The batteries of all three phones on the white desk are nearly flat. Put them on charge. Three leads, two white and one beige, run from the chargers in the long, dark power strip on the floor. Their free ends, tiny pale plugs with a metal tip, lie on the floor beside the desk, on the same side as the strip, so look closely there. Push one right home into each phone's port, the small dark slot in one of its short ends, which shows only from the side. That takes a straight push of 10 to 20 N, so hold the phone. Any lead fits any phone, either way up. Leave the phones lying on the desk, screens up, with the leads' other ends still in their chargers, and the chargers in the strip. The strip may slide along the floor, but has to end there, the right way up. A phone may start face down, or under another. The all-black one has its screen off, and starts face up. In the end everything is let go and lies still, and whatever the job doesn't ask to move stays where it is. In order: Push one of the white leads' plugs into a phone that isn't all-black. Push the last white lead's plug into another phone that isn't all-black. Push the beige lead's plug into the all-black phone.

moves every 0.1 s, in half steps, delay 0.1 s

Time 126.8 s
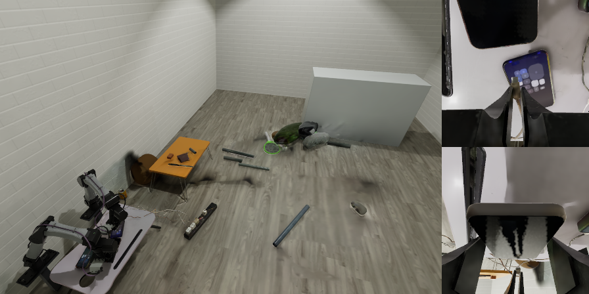C534 R329821439499598518400499499076 L328815473483595474401484505010

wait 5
L503508495489496499491
L505514488479492497491
L505514488479492497491
L512506483472490495491
L522492474466488488491
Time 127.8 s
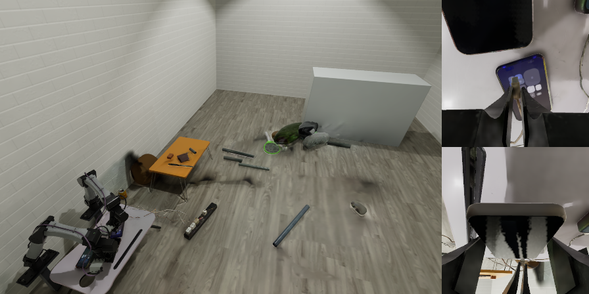C534 R329821439499598518400499499076 L326821473480593469402480504010

L522488474464488488491
L522478472470490487491
L523472468476494485491
L521470468482496486491
L516472471485496489491
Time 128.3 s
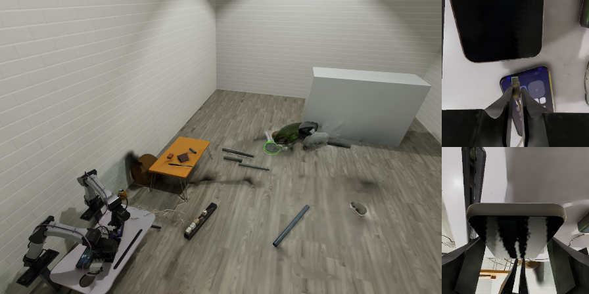C534 R328821439499598518400499499076 L327822471483590460402482502010

L515472476487496489491
L516472480487496489491
L514472480487498489491
L514472480487498489491
L514472480487498489491
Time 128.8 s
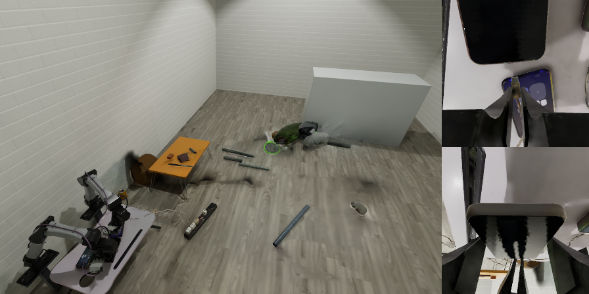C534 R328821439499598518400499499076 L327822471483590460402482501010

L512472481487498489491
L511474485489500490491
L506482490492500494491
L501494496
hold
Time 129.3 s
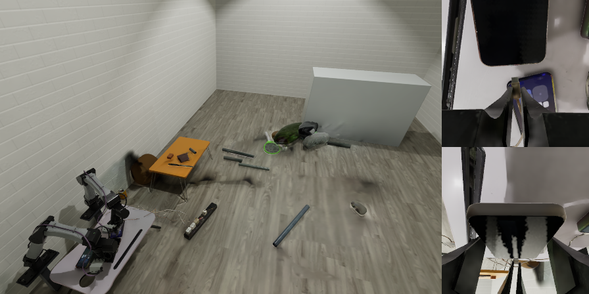C534 R328821439499598518400499499076 L329818468488588455401487501010

L496504501
L497504503
L497504503
L499504502
L499504502
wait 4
L499500496498500500491
L500498492494500501491
L499498488
L501498485496498499491
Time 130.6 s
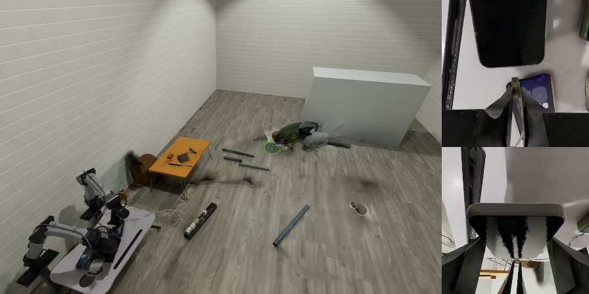C534 R328821439499598518400499499076 L328819468487588454401486501010

L502498485
L502500485
R499500502 L502498485499498496491
R501500504 L502498485
R502498508502498500490 L502496485497500497491
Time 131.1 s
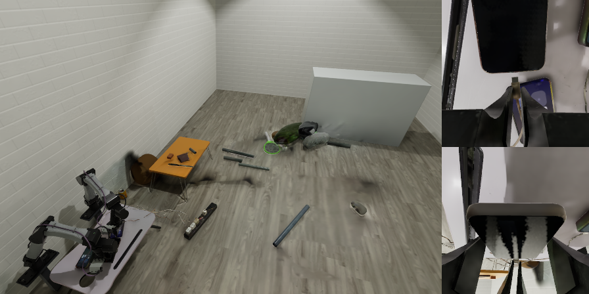C534 R328821439498598518400498499076 L328819466488587453401486501010

R501496514504498499490 L503496487
R503496512 L501496487
R503498512 L501496489
R503498512 L501496489
R502498510 L502496491
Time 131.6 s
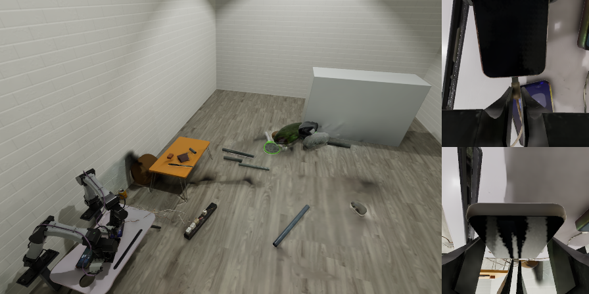C534 R328821439498598519400498498076 L328819465488587453401486500010

R502498510 L502496491
R502498510 L502496491
R502498510 L502496491
R502498510 L502496491
R502498510 L502496491
R502498510 L502496491
R502498510 L502496491
R504498507 L502496491
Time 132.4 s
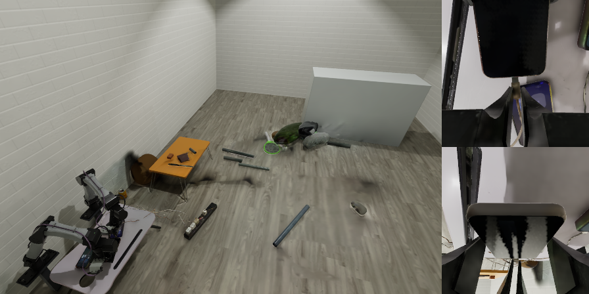C534 R328821440498598519400498498076 L328819465488588454401487500010

R504498507 L502496491
R500490535514496499490 L497488472488506501491
R498480560524494498490 L490480451480512501491
R494470586535490500490 L483470430472516503491
R490460612545488499490 L476460411464520505491
R492462603543490500490 L477460417466518504491
R495462598543490498490 L481460416466518504491
R500470574534494496490 L490470433471514501491
R505478554526496496490 L497478445477512499491
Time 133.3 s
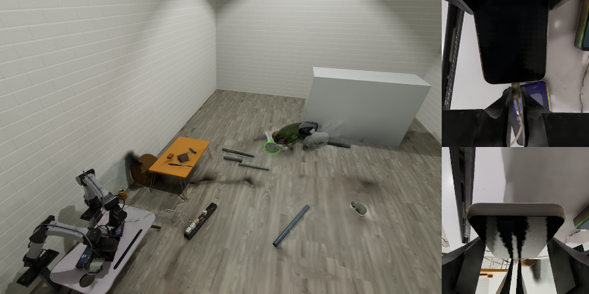C534 R327821441496598520400497497076 L327818465487588454401485500010

R506480550524496496490 L499480447477512499491
R507484537517498496490 L501484454481510498491
R508488525513500495490 L505488462485508498491
R510490516509500496490 L506490468487506497491
R511494510507500496490 L508492473489506497491
R510494506505502495490 L508494475491504496491
R510496500503502495490 L509496479493504498491
R509498494501502496490 L510498483493502498491
R510500489499504496490 L511500487495502497491
R510502483497504495490 L512502491497502497491
R510502483495504495490 L512502491
R510502483495504495490 L512502491
R508502484495504497490 L512502491
